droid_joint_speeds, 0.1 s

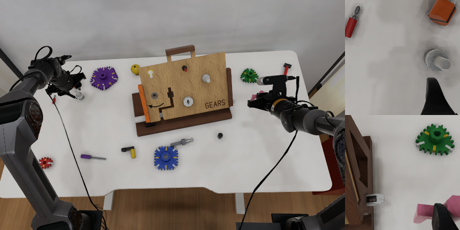R joints 3 106 -42 -14 -15 13, 418 -269 137, 68 10 -72, 11 -99 -4, 16. L joints 14 130 -94 6 41 -19, 481 438 94, 23 12 -97, 49 -87 1, 37. Camera 14 -10 873, 41 6 -91, 2 -100 -6

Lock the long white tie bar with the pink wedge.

[0.15, 0.22, -0.03, -0.08, -0.28, -0.11, 1.00, 0.00, 0.01, -0.01, 0.00, -0.01, 0.00, 0.62]
